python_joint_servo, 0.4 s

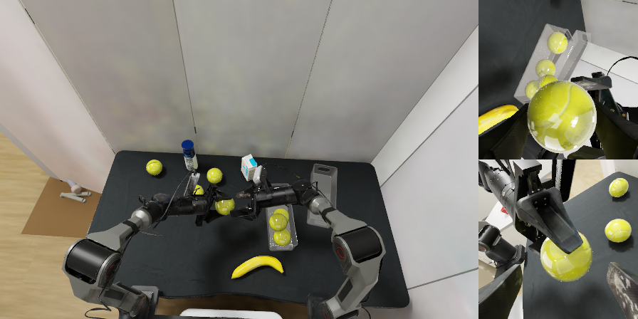R joints 20 104 -63 80 62 -91, 294 4 212, -5 92 -38, 87 -15 -47, 88. L joints -20 90 -44 -89 42 10, 296 46 195, 28 -82 -50, 50 -32 81, 64. Camera -91 0 1060, 55 0 -83, 4 -100 2
right.servo_j([0.350, 1.807, -1.096, 1.389, 1.079, -1.581])
right.gripper.move(0.088)
left.servo_j([-0.343, 1.567, -0.769, -1.550, 0.732, 0.166])
left.gripper.move(0.064)

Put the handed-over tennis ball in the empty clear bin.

right.servo_j([0.417, 1.842, -1.114, 1.431, 1.002, -1.587])
right.gripper.move(0.089)
left.servo_j([-0.343, 1.567, -0.771, -1.550, 0.732, 0.166])
left.gripper.move(0.049)
